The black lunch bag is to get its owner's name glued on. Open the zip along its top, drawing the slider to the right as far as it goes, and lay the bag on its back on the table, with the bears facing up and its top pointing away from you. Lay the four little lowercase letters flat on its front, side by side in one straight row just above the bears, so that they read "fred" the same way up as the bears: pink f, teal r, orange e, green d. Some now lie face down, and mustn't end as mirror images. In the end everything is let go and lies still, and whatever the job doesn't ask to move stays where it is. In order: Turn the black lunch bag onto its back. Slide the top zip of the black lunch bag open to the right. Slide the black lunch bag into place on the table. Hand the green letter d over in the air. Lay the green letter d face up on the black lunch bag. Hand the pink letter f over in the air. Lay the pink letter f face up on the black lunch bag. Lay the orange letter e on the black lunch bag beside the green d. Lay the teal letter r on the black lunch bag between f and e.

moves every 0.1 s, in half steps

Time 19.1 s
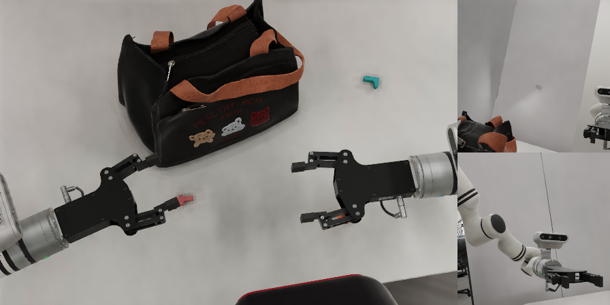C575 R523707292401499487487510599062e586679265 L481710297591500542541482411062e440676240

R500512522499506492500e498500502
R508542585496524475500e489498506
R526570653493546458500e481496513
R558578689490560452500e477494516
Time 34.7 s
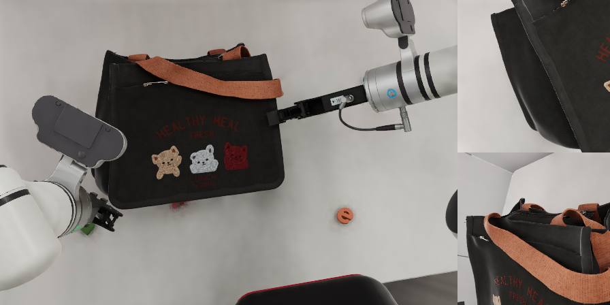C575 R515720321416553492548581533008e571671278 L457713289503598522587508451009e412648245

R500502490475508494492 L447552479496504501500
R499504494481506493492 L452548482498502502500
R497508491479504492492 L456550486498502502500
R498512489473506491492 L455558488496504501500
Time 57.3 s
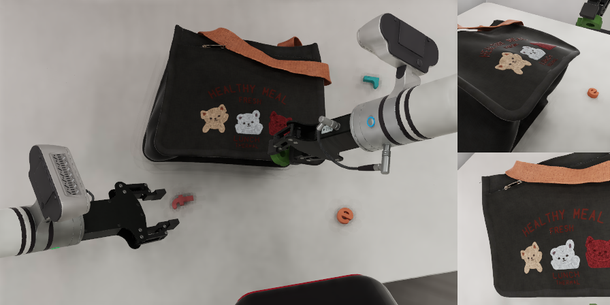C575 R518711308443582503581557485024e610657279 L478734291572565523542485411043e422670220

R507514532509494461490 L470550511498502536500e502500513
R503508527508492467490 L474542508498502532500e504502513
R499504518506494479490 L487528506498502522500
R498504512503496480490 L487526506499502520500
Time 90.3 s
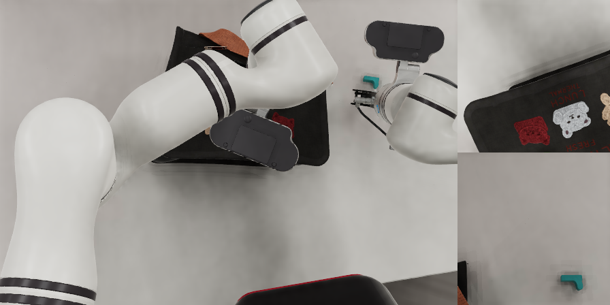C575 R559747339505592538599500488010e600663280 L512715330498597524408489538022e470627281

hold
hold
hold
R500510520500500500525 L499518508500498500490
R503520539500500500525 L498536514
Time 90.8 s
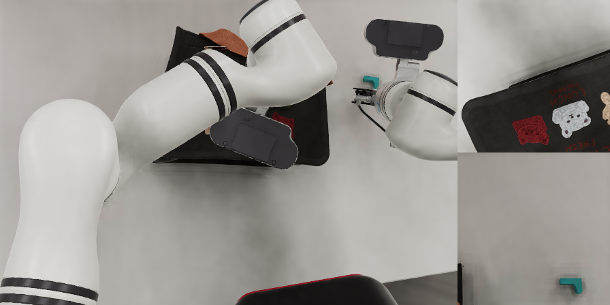C575 R561749341505592538599499488024e599663281 L512717331498597524408489537022e471628281

R497510530502502502517 L498530510
R492512523 L497526504
R496518524 L495526503502498500490
R498516524 L496528501
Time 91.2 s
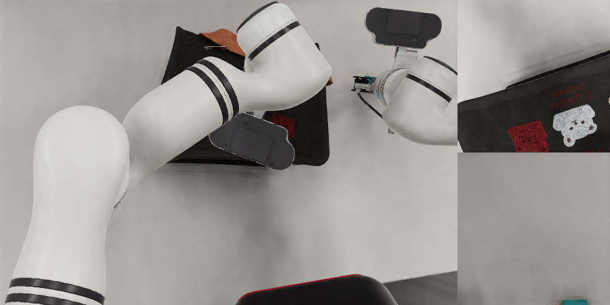C575 R561753347505592538599499487034e596663282 L511723332498597524407489536022e472631280

R495514517 L500518502
R494514513 L498508502
R494512509 L498504502
R495508507 L498504502
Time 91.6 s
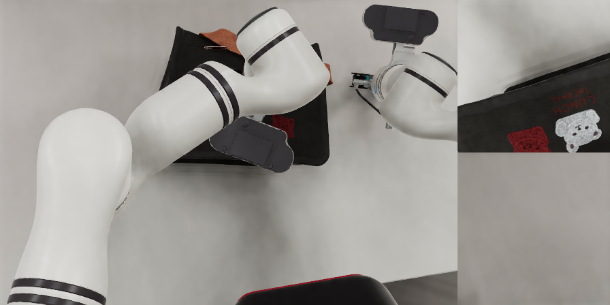C575 R561756349505592538599500487034e594664283 L511724332498597524407489536022e473632280

R497508508 L500504502
R495506505 L500504502
R495506505
R495508505
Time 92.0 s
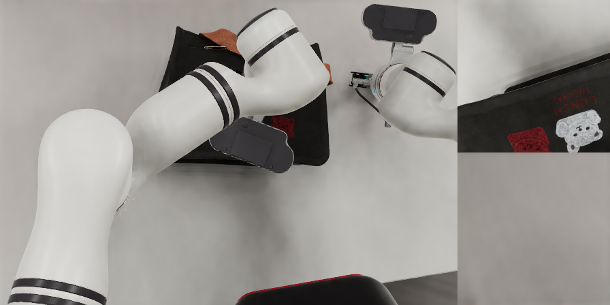C575 R561757350505592538599500487034e593664283 L511725332498597524407489536022e473632280

R495504503
R493500503
R495498503
hold
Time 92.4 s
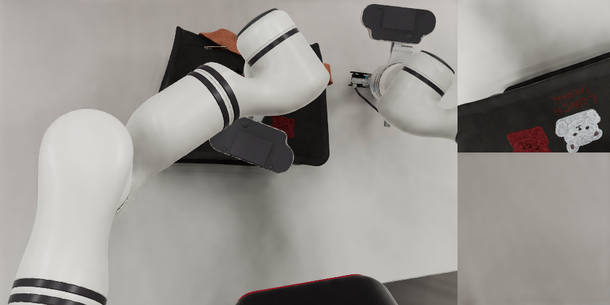C575 R561758350505592538599500487034e592664283 L511725332498597524407489536022e473632280

R496498501
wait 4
R500500500500502500466 L500500500500500500514
R500500500500502500466 L500500500500500500505
R502500500500500498477
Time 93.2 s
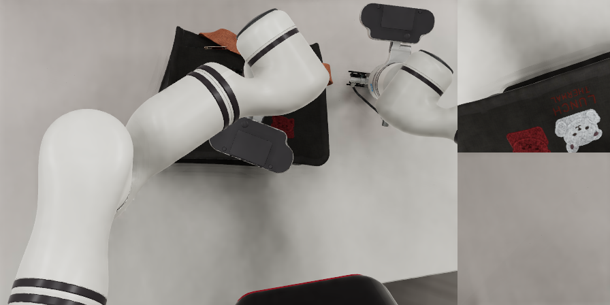C575 R560758351505592538599500487024e592664283 L511725332498597524407489536028e473632280

R502500500500500498477
R502500498500500500477
R502502498
hold
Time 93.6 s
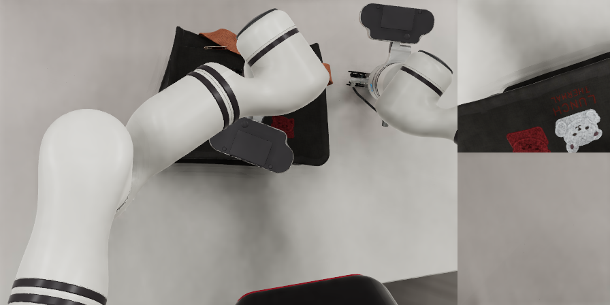C575 R560758350505592538599500487024e592664283 L511725332498597524407489536027e473632280

L500496498
L500492498
R500498500 L499470496
R500496500 L499448492
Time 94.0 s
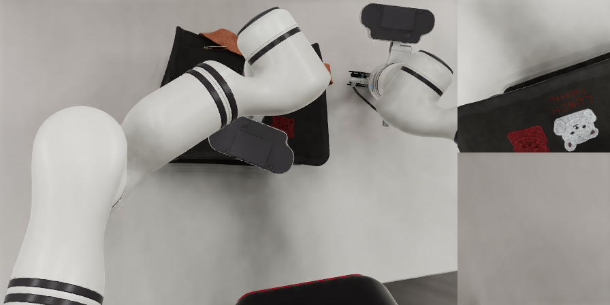C575 R560758351505592539599500487024e592664283 L511721331498597524407489536027e471630280

R501474496 L486448485
R499452494 L467460478
R499442494496486499490 L446472472
R497444491490470500490 L438478471
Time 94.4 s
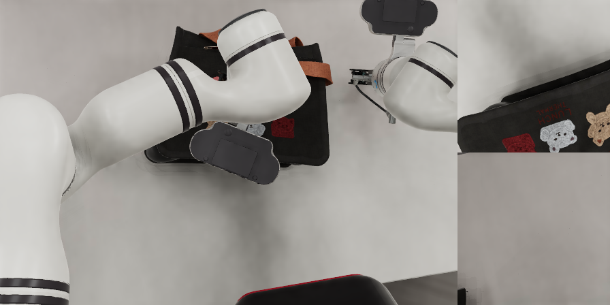C575 R559749348502593536600500496024e596661285 L505714326499597524408490537027e461625281

R495446491490466500490 L431484468
R489444492491466503490 L429488467
R491466494496480501490 L452494483e455506492
R490466496498480502490e512490502 L456496484e461510489
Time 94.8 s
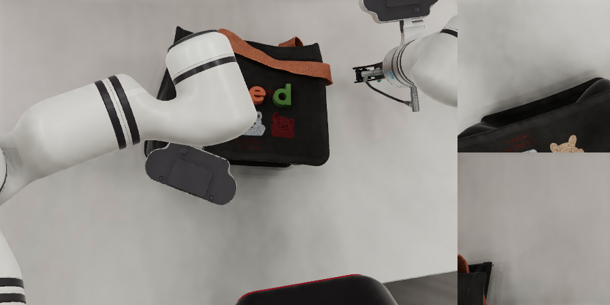C575 R557741347495595531599501514024e601655287 L495712321498597524407489536027e449624280

R482458485493468503490e514486502 L452498471
R477452482493466505490 L442498472
R477452482493464505490 L451498479
R470452485495462505490 L473498489
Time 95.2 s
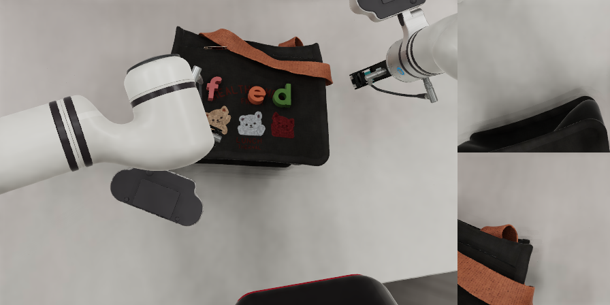C575 R552732342484596523590505543024e604650288 L486712315498597524408489536027e439624277

R470452485497464506490 L488498498
R464456484497464508490
R464458484497464508490
R460464483499464508490
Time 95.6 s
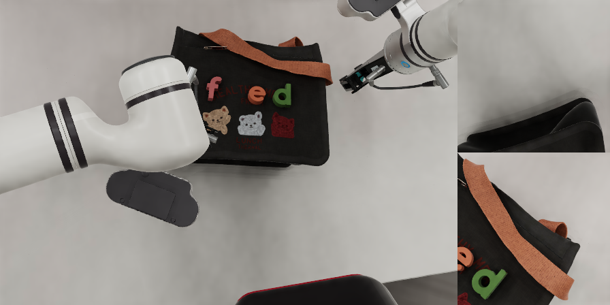C575 R545724338474596515575510566024e605646290 L485712315498597524407489536027e438624276

R456468484500464510490
R452474483500464510490
R448476485500464510490
R442480484500464512490e472510509
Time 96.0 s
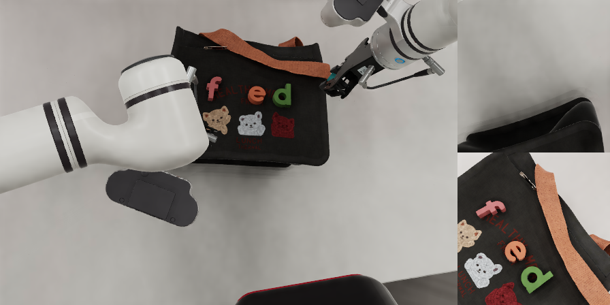C575 R536719335465593507554514583024e602645292 L485712315498597524407489536027e438624276

R440482481502464514490e468512509
R443490478502464513490
R450490483502468513490
R463492490501480508490
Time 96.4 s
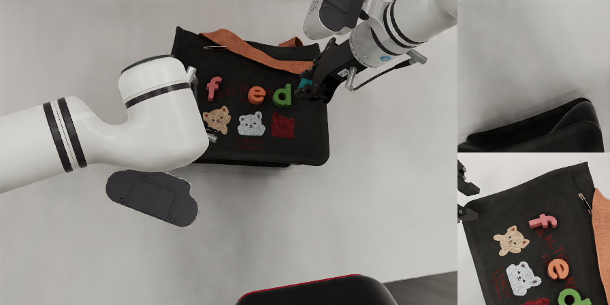C575 R526717332457590499531516594024e597646293 L485712315498597524407489536027e438624276

R471494491501482508490
R471494491503480509490
R473494493503484509490
R477494494501486506490
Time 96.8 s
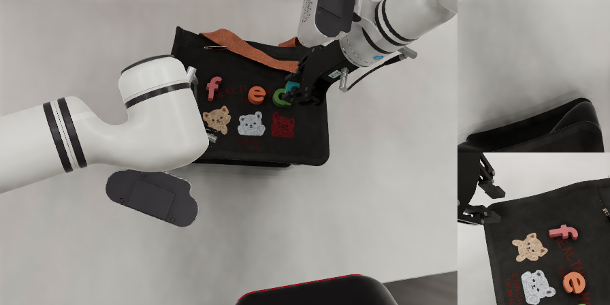C575 R522716331453588495518515597024e595647294 L485712315498597524407489536027e438624276

R485496495501490504490
R485496495501490506490
R485496495503488509490
R485496495503486507490
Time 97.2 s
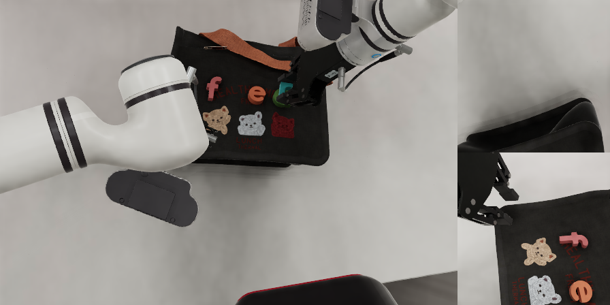C575 R520716330450586493509514599024e593647294 L485712315498597524407489536027e438624276

R485496495501486506490
R485496495501486508490
R487496496501492506490
R492498497
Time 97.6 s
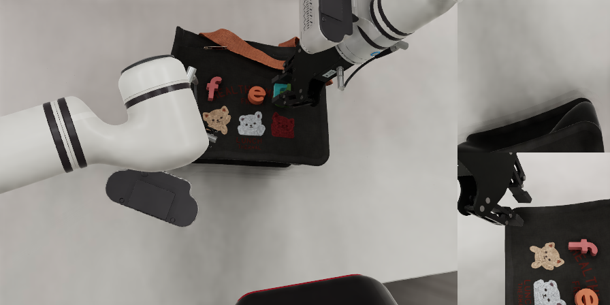C575 R518716329448585490502513599024e592647295 L485712315498597524407489536027e438624276

R494498499
R496498499
R496498499
R496498499
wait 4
R470500507
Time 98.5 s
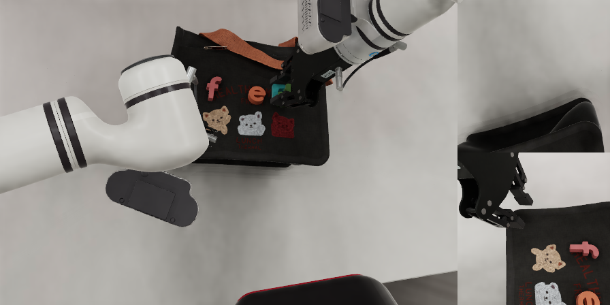C575 R518715329447584490502513599024e592647295 L485712315498597524407489536027e438624276

R445502513
R448500507
R461510503
R467516504
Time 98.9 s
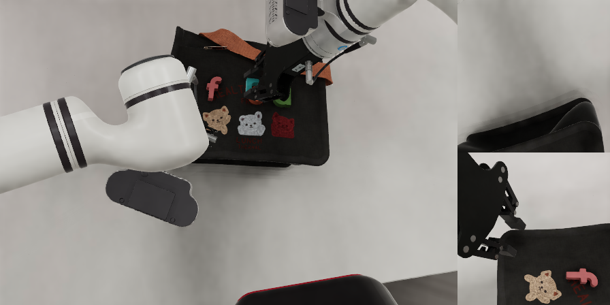C575 R508716332447584490502513599024e582646297 L485712315498597524407489536027e438624276

R467516502
R475510502
R484514499
R488516498
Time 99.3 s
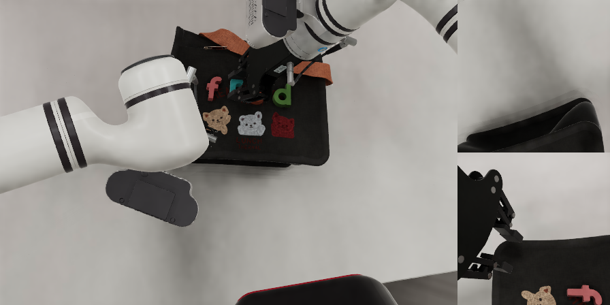C575 R503718332447584490502513599024e577646297 L485712315498597524407489536027e438624276

R494516499
R494512499
R494512499
R496510499
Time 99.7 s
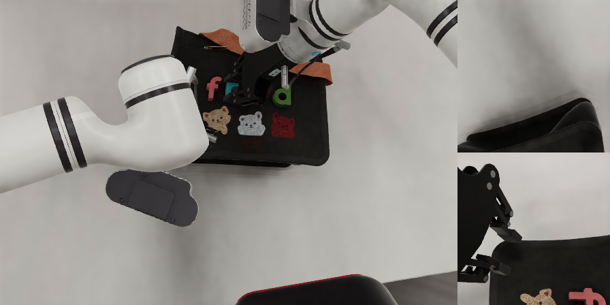C575 R501721332447584490502513599024e575646297 L485712315498597524407489536027e438624276

R498510500
R500512498
R500508498
R502506498
